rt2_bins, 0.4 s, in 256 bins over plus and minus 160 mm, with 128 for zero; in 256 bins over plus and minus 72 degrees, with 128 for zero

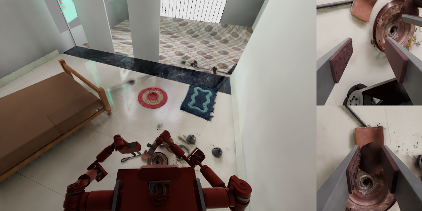R 414 56 161, 17 27 -95, 85 -53 0, 24. L 370 159 196, -1 -38 -92, 1 -92 38, 41. Camera -102 21 1324, 67 -4 -74, -3 -100 2

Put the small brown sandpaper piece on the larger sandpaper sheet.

0 139 146 93 136 125 124 205 128 128 128 128 128 128 144
